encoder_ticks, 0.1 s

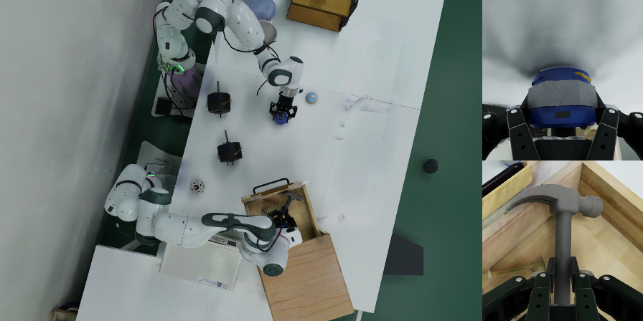R joints -16 29 16 -72 26 104 -85, 728 -299 267, 12 54 -84, 98 -21 0, 21. L joints 16 35 -33 -108 -43 139 -67, 634 146 24, 4 -71 -70, 100 5 1, 72. Camera 503 -193 1554, -1 5 -100, 97 25 0
1865,2377,2227,1233,2344,3235,1086,21,2232,2448,1669,821,1563,3628,1280,72

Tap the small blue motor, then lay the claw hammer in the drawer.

1867,2388,2225,1197,2337,3270,1060,0,2232,2445,1672,817,1566,3623,1274,33
